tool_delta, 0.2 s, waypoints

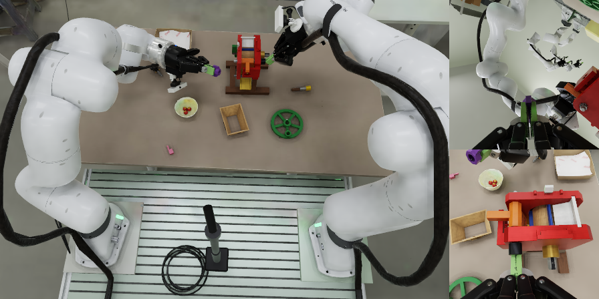R 159 896 691, -64 77 -5, 1 7 100, 0. L -30 876 637, 86 -18 -48, 49 56 66, 7. Camera 1076, 1 92 38, 100 -1 0

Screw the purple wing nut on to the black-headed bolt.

R500500500500500500501 L496511499488493486493
